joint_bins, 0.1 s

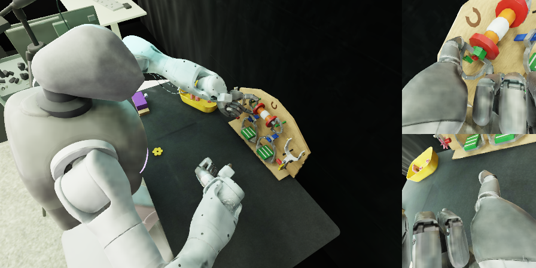R joints 37 -74 35 109 99 -45 -26, 393 -163 149, 80 58 -16, 60 -77 19, 89, tips -63 -46 200, -63 -153 199, -27 -79 96, -7 -82 91, 12 -87 82. L joints 94 -17 -13 64 67 -33 -4, 650 -57 234, 62 -79 6, -1 -8 -100, 64, tips -58 59 197, -59 138 198, -26 79 97, -7 82 92, 11 86 82. Camera 86 -554 926, 32 54 -78, 86 -51 0

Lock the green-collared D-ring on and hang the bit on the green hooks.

128 128 128 128 128 128 128 246 128 128 128 128 128 128 128 128 128 128 128 128 128 128 128 128 128 128 128 128 128 128 56 128 128 128 128 128 128 128 128 128 128 128 128 128 128 128
